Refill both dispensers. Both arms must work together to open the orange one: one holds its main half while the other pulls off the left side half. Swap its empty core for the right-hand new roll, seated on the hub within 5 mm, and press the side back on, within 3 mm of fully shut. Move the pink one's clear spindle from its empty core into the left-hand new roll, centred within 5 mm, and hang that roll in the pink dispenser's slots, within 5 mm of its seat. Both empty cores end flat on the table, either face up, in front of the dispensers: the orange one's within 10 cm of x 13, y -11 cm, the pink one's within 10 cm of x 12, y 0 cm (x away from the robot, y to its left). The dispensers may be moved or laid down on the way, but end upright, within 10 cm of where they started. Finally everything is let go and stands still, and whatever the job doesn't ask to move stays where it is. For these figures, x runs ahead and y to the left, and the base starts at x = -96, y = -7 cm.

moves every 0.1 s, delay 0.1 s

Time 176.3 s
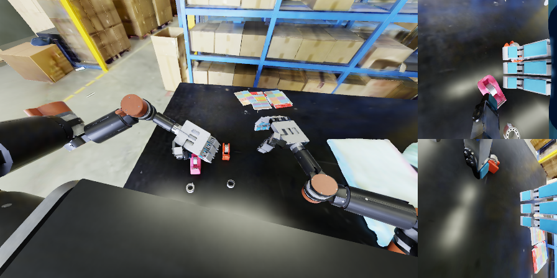C551 R561631353484598508462501408099e644605262 L481640338490592538599507509028e380591325 E512552

L500519499
L499518499
L500513499500500500487
L500509499500500500487
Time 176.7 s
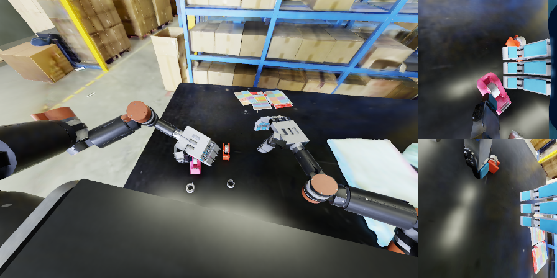C551 R562631353484598508462501408099e644605262 L481647338490592538599507509021e381594324 E512552

L500505500
hold
hold
hold
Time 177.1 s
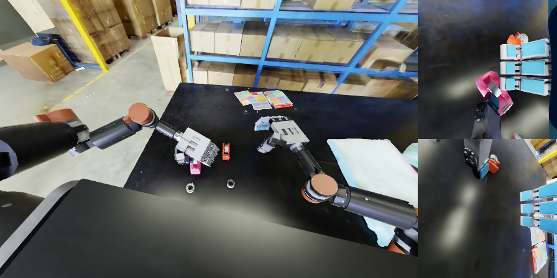C551 R562631353484598508462501408099e644605262 L481649337490592538599507509014e381595323 E512552

L500501500
hold
L500501500
L500502500
L500503500
L500502500
